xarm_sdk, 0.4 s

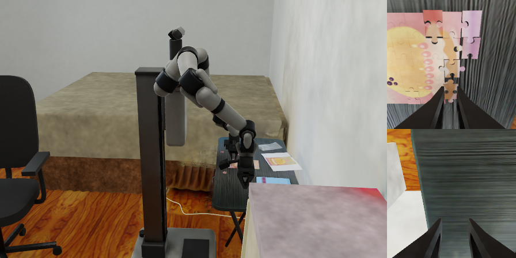R 346 -364 81, 1 0 -100, 5 100 0, 28. L 318 30 20, 0 0 -100, -100 5 0, 13. Base. Camera 208 -1732 822, -5 94 -34, 100 6 0
right.set_servo_cartesian([345.5, -364.3, 81.2, 179.7, 0.7, 177.1])
right.set_gripper_position(264)
left.set_servo_cartesian([318.3, 30.0, 19.7, -179.8, 0.1, -93.1])
left.set_gripper_position(125)
base.move(0.0, 0.0, 0.0)

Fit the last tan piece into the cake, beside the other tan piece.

right.set_servo_cartesian([345.6, -364.2, 81.2, 179.8, 0.7, 177.1])
right.set_gripper_position(256)
left.set_servo_cartesian([318.3, 29.7, 17.8, -179.8, 0.1, -93.1])
left.set_gripper_position(91)
